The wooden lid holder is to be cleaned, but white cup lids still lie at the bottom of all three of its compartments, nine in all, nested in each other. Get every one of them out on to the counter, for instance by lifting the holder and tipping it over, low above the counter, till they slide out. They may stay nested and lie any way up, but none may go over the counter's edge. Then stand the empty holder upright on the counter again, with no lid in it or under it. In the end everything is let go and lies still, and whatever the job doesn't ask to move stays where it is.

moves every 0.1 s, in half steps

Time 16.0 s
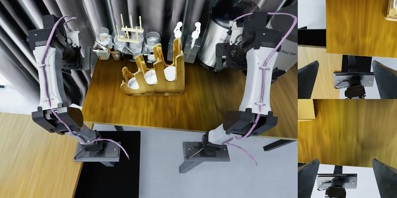C560 R581645366501588547600499500087 L417646368497590543600502502087

L525500519507512493500
L549500539515524487500
L548500534513522486500
L561500533516528483500
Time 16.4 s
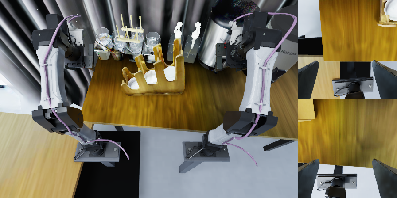C560 R581645366501588547600499500087 L422646373504587548600499495087

L569500541521534480500
L583500544523540478494
L590496541523542476494
L590492537526544475494
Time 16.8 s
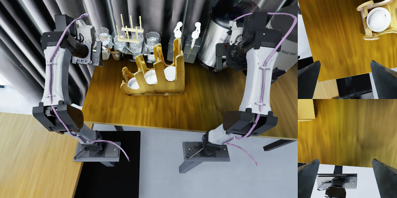C560 R581645366501588547600499500087 L433647384520580556597492477081

L589490533526544475500
L590490529526546475500
L590488527526546473500
L589490522526546473500
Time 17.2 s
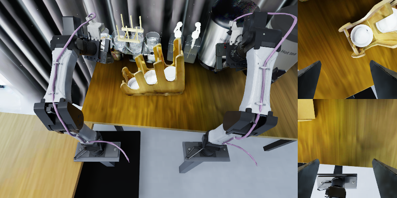C560 R581645366501588547600499500087 L445648393540568561589486457079

L590492520526548475500
L591494517526548475494
L589494516524548474494
L585502513521548476494
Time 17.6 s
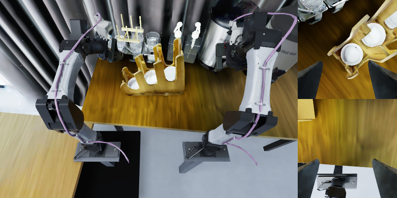C560 R581645366501588547600499500087 L458646399560552561576486437073

L585506513519548475500
L583508511519548475500
L582508507519548475500
L581508502519548475500
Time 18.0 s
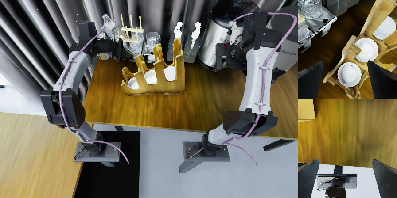C560 R581645366501588547600499500087 L471647405577536553560489421071

L578510500519548477500
L557508491509536484500
L549510488507534485494
L547504491509532484494
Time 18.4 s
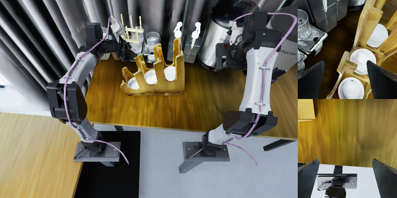C560 R581645366501588547600499500087 L480647408587524543545495411067

L549506492509532486500
L538514485500524490500
L531512486498522489500
L527506487502520490500
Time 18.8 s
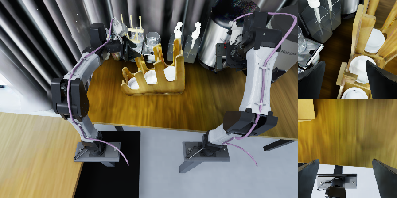C560 R581645366501588547600499500087 L485647409592517535536498407066

L527508489500520490500
L527512487498518491500
L527512489498518491500
L525510489497518493500
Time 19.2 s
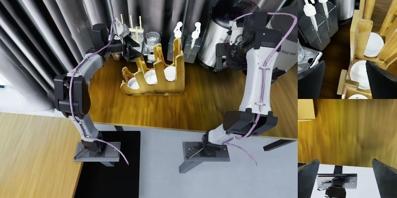C560 R581645366501588547600499500087 L489647409595512530530501405066

L523512488497516493500
L517508489497514495500
L511506486495510497500
L507506487494508499500
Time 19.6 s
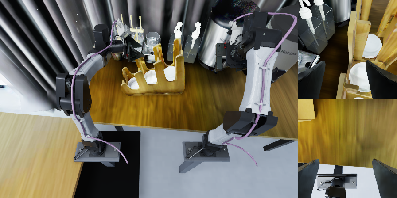C560 R581645366501588547600499500087 L490648409596510526526501404066

L506504489494506499500
L506504489496506499500
L506504489496506499500
L506504491496506499500
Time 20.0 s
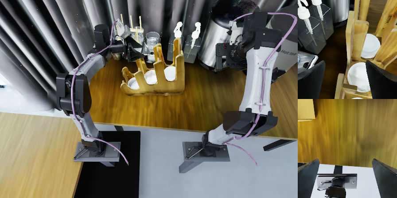C560 R581645366501588547600499500087 L491648408596510525525500403066

L505504495
hold
hold
hold
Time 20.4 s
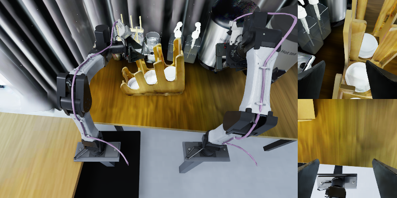C560 R581645366501588547600499500087 L492649408597511523523499403066

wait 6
L500496502
L517500495503512496500
L535504491503526495500
L557504491502532492500
L569496490504530493500
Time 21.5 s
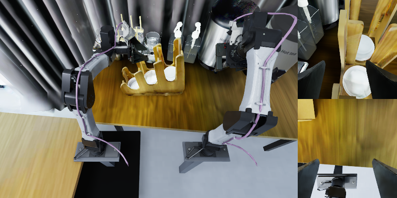C560 R581645366501588547600499500087 L499652407599508512512498401066

L571486490503520495500
L562480494503510496500
L551480500
L529484508
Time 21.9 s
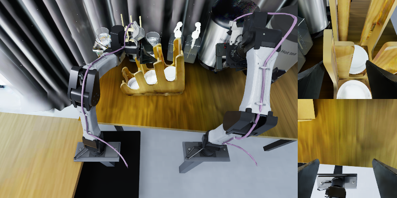C560 R581646366501588547600499500087 L510652404600507502503497400066

L523486515504494501500
L521486517504494499500
L523486517506494499500
L521488515506494499500
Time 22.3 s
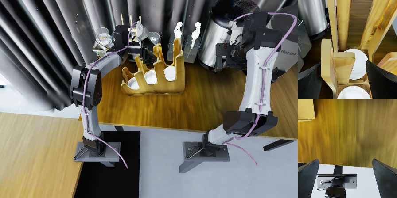C560 R581646366501588547600499500087 L514652404600507502502497400066

L520488514504494499500
L518488514504492499500
L518488514504494499500
L517486516506494499500
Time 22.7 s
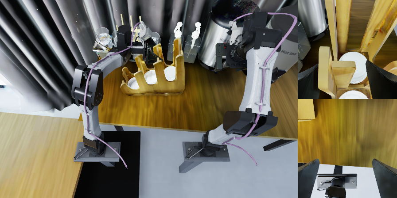C560 R581646366501588547600499500087 L517652404600507502502496400066

L511486517506494499500
L505486515506494499500
L501488515504494499500
L499490514504494499500
